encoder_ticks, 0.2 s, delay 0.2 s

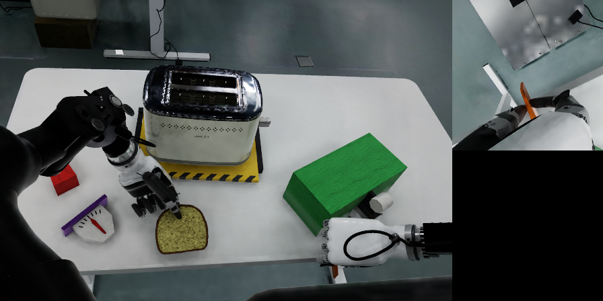R joints 79 -48 -31 123 -131 -2 -14, 242 -120 28, 0 0 -100, 49 87 -1, 2, tips 14 139 179, 21 164 203, 3 129 154, -17 138 147, -37 148 142. L joints -84 34 19 -64 14 -45 24, 347 165 56, -60 -69 -41, 42 17 -89, 3, tips -13 117 196, -22 155 204, -4 124 152, 14 136 145, 32 148 139. Camera -3 196 690, 62 -16 -77, -11 -99 12
2946,1507,1697,3445,556,2024,1890,2,14,139,179,21,164,203,3,129,154,-17,138,147,-37,148,142,1094,2430,2270,1322,2211,1535,2323,3,-13,117,196,-22,155,204,-4,124,152,14,136,145,32,148,139

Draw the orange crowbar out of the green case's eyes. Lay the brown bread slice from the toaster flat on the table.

2947,1509,1697,3445,556,2024,1890,0,14,138,179,21,164,203,3,129,154,-17,138,147,-37,148,142,1101,2421,2272,1327,2219,1541,2314,0,-13,117,196,-22,155,204,-4,124,152,14,136,145,32,148,139
